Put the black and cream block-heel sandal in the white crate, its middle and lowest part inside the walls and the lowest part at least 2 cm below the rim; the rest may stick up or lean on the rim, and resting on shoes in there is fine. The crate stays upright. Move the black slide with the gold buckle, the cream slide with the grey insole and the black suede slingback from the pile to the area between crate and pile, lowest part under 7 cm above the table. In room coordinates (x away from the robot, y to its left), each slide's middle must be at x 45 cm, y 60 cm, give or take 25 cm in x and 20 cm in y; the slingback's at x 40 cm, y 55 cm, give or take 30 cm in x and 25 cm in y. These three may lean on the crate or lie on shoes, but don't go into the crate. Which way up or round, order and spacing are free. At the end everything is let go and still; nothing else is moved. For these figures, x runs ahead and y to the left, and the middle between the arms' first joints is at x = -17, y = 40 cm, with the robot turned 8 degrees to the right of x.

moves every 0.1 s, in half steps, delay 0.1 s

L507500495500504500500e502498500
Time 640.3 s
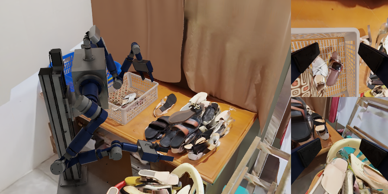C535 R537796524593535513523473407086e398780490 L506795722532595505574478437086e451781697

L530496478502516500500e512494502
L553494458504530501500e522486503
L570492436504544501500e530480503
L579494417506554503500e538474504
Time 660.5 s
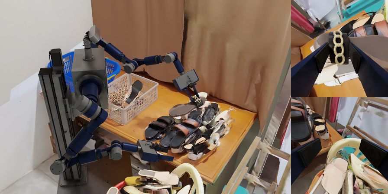C535 R537796524593535513523473407086e398780490 L583772624547578458416523450042e482735675

hold
hold
L501498508e501504504
L502494529495492503490e502512516
L503494557491484505490e503524533
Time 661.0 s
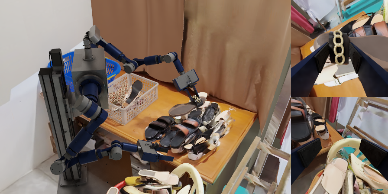C535 R537796524593535513523473407086e398780490 L583771626546577457417521448042e482737677

L499494583491478507490e503534549
L493494600490474511490e501538563
L481494608490474511490e497542572
L469494613491474509490e490548579
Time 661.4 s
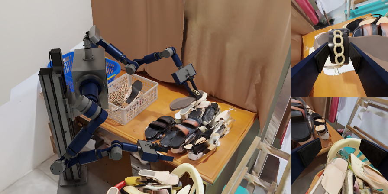C535 R537796524593535513523473407086e398780490 L582769643549577460426513434042e482743687

L453498608492476511490e485548583
L440506600494478511490e479544582
L432508591497480510490e475540581
L427512580500484510490e474534575
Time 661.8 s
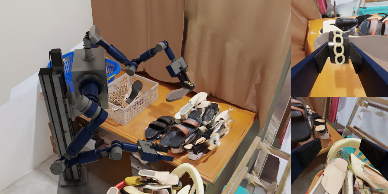C535 R537796524593535513523473407086e398780490 L571768666550579464439503421042e479752704

L429512566502488510490e474524565
L438510551503490509490e478518553
L450510537503494507490e482514540
L470508522e488508524
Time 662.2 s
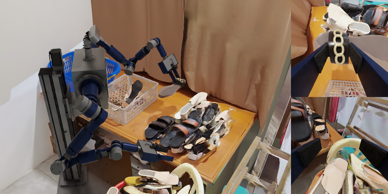C535 R537796524593535513523473407086e398780490 L555770680547583470446500416042e473757717

L489504508e495504509
hold
hold
hold
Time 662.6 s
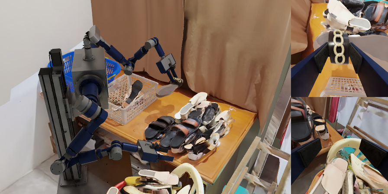C535 R537796524593535513523473407086e398780490 L554771681547583470446500416042e471760720

hold
L518532517498496502490e491512503
L547610562495490505490e468538511
L553674603497488506490e449554518
L529650591499490504490e455544515
L506566541499494504490e481518507
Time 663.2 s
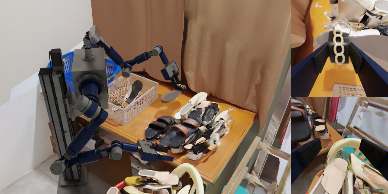C535 R537796524593535513523473407086e398780490 L562799698546584473453498412042e466765722

L501510506
hold
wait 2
L500512498
L500524498
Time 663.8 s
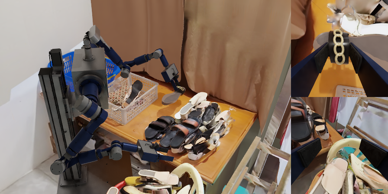C535 R537796524593535513523473407086e398780490 L563800699547584473454497411042e463768723

L500528500
L500528500
L500524500
L500522500
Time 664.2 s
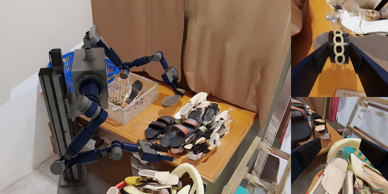C535 R537796524593535513523473407086e398780490 L563807699546584473454497411042e461769722

L500526500
L498528500
L498528500
L500524500
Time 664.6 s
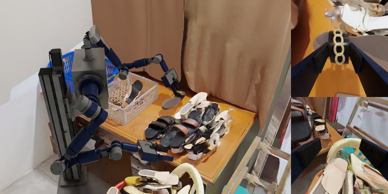C535 R537796524593535513523473407086e398780490 L563812699546584473454497411042e460771722

L500522500
L500526500
L500528500
L500522500
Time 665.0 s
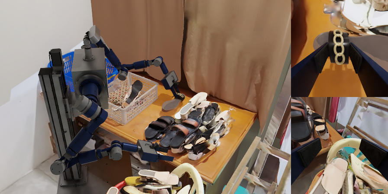C535 R537796524593535513523473407086e398780490 L563818699546584473454497411042e459772721

L500518500
L500518500
L498518500
L500518500
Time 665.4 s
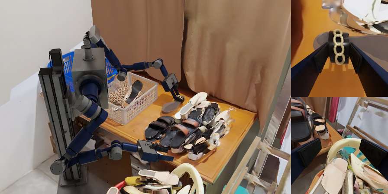C535 R537796524593535513523473407086e398780490 L563822699546584473454497411042e458773721

L500518500
L500518498
L500510498500500500532
L500502500500500498532
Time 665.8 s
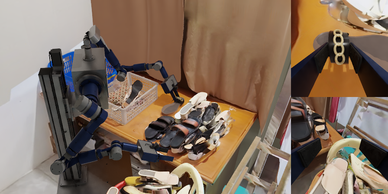C535 R537796524593535513523473407086e398780490 L563825699546584473454497411051e457774720

L500500500502500498522
hold
hold
hold
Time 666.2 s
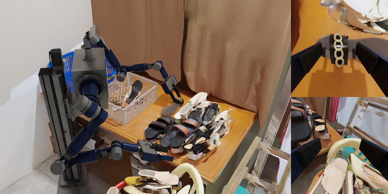C535 R537796524593535513523473407086e398780490 L563824698547584473454497411073e457774720

L493490503
L489478506
L489476506
L491480507
L489480506
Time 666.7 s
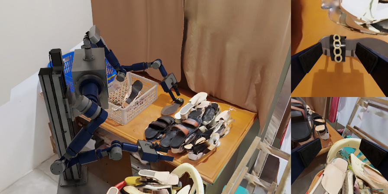C535 R537796524593535513523473407086e398780490 L561819699547584473453498412073e456775721

L489478506500496500500
L489476506
L491482505
L491484507500486500500
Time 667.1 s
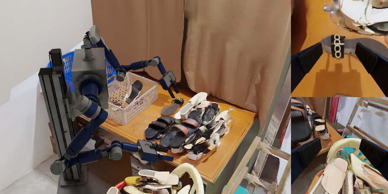C535 R537796524593535513523473407086e398780490 L559815700548584473455497411073e455775722

L489480508500472500500
L493486503500482500500
L493486503500484500500
L491480507500474500500
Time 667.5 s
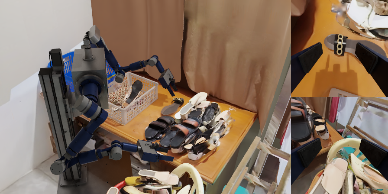C535 R537796524593535513523473407086e398780490 L557811702551584482471497404073e453777720

L493486503500484500500
L498496502
hold
hold
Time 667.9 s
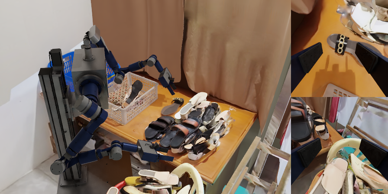C535 R537796524593535513523473407086e398780490 L556809703553584485478497402073e454778717

hold
L501500496e502500498
L502500486498496502500e507498493
L506496475493492505500e514494488
L508494461491490507500e521490483
L512490451489486506500e524488477
L513488441489484506500e526486474
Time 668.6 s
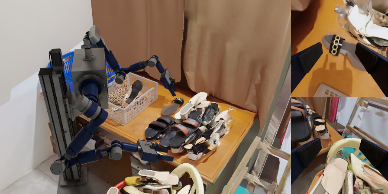C535 R537796524593535513523473407086e398780490 L558809695550585484487489401073e457776713

L512484433487482508500e531482468
L511478427486480510500e534478465
L511474425488478510500e536472463
L512470421489476508500e537470459
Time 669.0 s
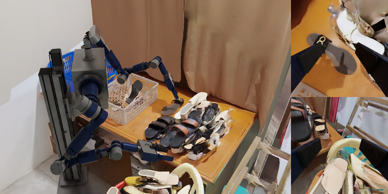C535 R537796524593535513523473407086e398780490 L560805679546587483504479402073e464771706

L512466421489474508500e535468457
L508462420489474506500e535464457
L506456422491474505500e533462456
L505456426493472505500e531458454
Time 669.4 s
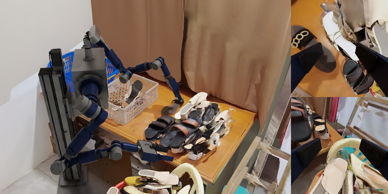C535 R537796524593535513523473407086e398780490 L562797662544589485526472408073e471764697

L505454430495472503500e529456456
L502452436496474501500e525458457
L501452441496474499500e520460459
L500452447496476497500e518460462
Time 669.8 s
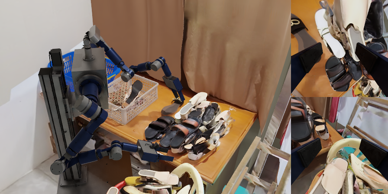C535 R537796524593535513523473407086e398780490 L562789650544589491544469416073e476757689

L499454453497478495500e513464466
L500460460499480496500e511466469
L499466467499484496500e510470473
L498470475499486496500e505478479
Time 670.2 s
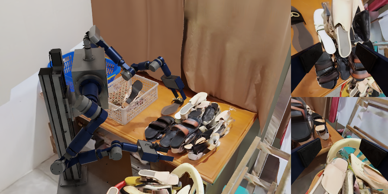C535 R537796524593535513523473407086e398780490 L562779639548588497558466426073e479749682

L499478482498490498500e504482484
L500486490e503488492
L501494496e501496496
hold
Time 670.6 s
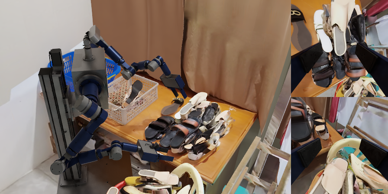C535 R537796524593535513523473407086e398780490 L562776637549587499560465428073e480746679

hold
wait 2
L506510501500498498500
L512522502
L514526502
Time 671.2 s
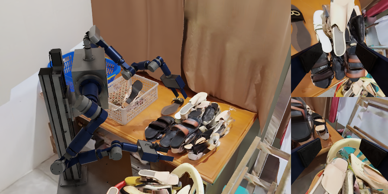C535 R537796524593535513523473407086e398780490 L563777637550587499561464429073e479746679

L514524500500498500500
L508514499
L508514501
L512522502500498498500
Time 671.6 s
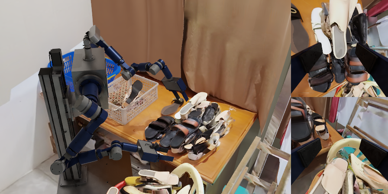C535 R537796524593535513523473407086e398780490 L565782636550587499561464429073e479747679

L512526502
L512524500
L508514501
L508514501
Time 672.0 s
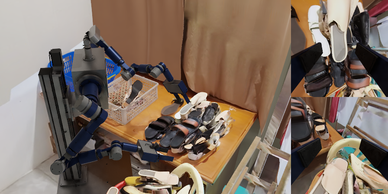C535 R537796524593535513523473407086e398780490 L567786636550586500561464430073e479748679

L512522500502498498500
L514524502
L514524500
L514524500
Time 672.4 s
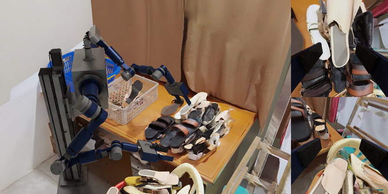C535 R537796524593535513523473407086e398780490 L571792638551586502562465430073e479748679

L514524500
L514522500
L512520500
L512522500
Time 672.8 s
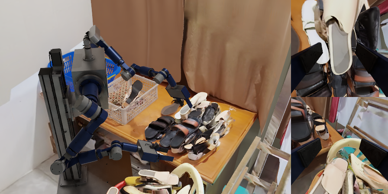C535 R537796524593535513523473407086e398780490 L573796637551586502562465430073e479748678

L512518502
L510514502
L504508499500500500460
L500500498500500500460
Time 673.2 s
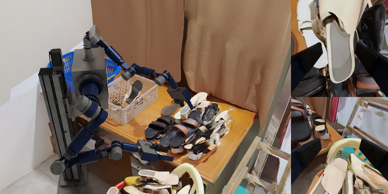C535 R537796524593535513523473407086e398780490 L575800637551586501562464430059e479747678

L500500500500500500460
L500500502500498500460
L500500502500500500460
L500488500
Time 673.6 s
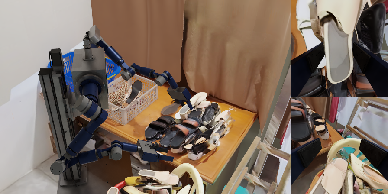C535 R537796524593535513523473407086e398780490 L575800637551586501562465430059e479746678

L500476502
L502480498
L502480500
L500474500
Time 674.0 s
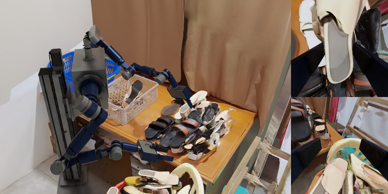C535 R537796524593535513523473407086e398780490 L575796638550586502562465430059e480745678

L500474498
L500474500
L500472500
L502470500
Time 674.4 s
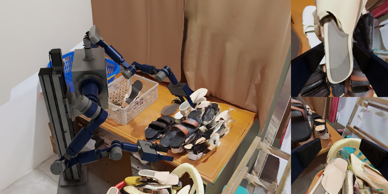C535 R537796524593535513523473407086e398780490 L575790638550586502562465430059e480743678

L502480500
L500492498
hold
hold
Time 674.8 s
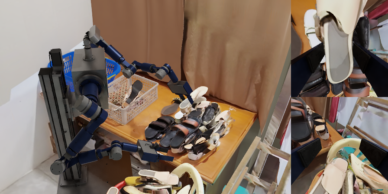C535 R537796524593535513523473407086e398780490 L575788638551586502562465430059e481742677

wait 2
L497500508500498502490e500502500
L484502526499496508490e498508502
L468504548500492516490e493516503
L453508570499488522490e491520505
L436514587496486528490e489530508
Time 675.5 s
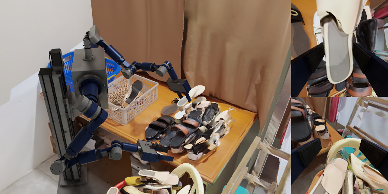C535 R537796524593535513523473407086e398780490 L570788645543590503568470433059e480744678

L418520597493486533490e485532506
L406524601493484535490e483532505
L396524595490484537490e483530505
L394524583488486537490e483528504
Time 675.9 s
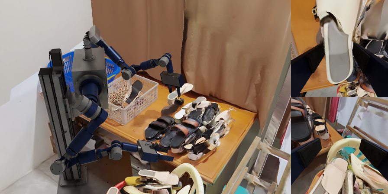C535 R537796524593535513523473407086e398780490 L548792668515599501582488444059e476751679

L403522566487488530490e486524502
L422516547490490523490e488520500
L452508525494494515490e494510501
L482504509497498506490e498504502
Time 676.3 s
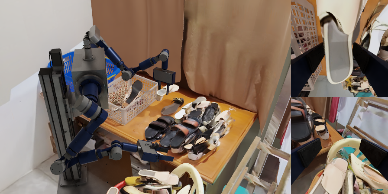C535 R537796524593535513523473407086e398780490 L532796679497600494587500450059e474755679

hold
hold
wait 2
L494536511499498506490e497510510
L477602533495494517490e488528524
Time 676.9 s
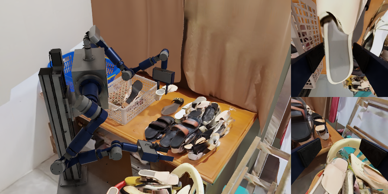C535 R537796524593535513523473407086e398780490 L532798680496600493587500451059e473756680

L468614538495492521490e486530526
L483556520498494512490e494514513
L497508506
hold
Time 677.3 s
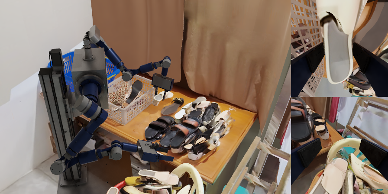C535 R537796524593535513523473407086e398780490 L527813686486599491589508455059e472760684

hold
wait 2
L500512500
L500524498
L500528500
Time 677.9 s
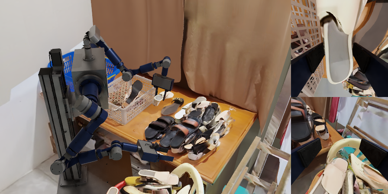C535 R537796524593535513523473407086e398780490 L528815685486599491589508454059e471760684

L500524500500502498490
L500522500
L500524500
L500520500
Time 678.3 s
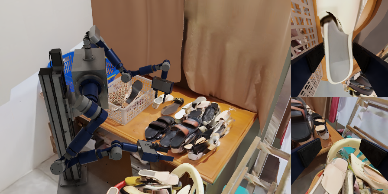C535 R537796524593535513523473407086e398780490 L527821685487599491588508454059e470762684

L500516500
L500514500
L500514500
L500508500500500500519
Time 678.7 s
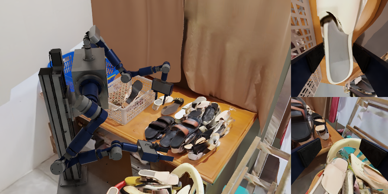C535 R537796524593535513523473407086e398780490 L527824685487599491588508454059e469763684

L500502500500500500519
L500500500500500500511
hold
hold
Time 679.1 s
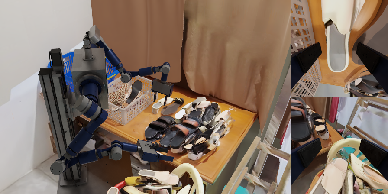C535 R537796524593535513523473407086e398780490 L527824685487599491588508454078e469763684

hold
L500488500
L500476502
L500472500
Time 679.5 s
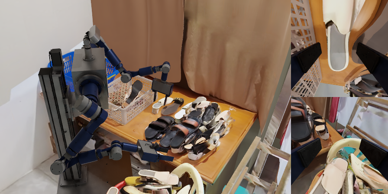C535 R537796524593535513523473407086e398780490 L527822685487599491588508454078e469763684

L500482500
L500482500
L500474500
L500472500
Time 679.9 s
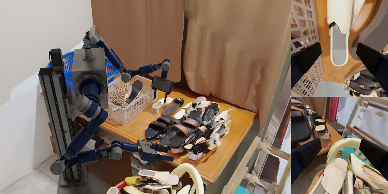C535 R537796524593535513523473407086e398780490 L527817686487599491588508454078e470762684

L500480498
L500492500
hold
hold
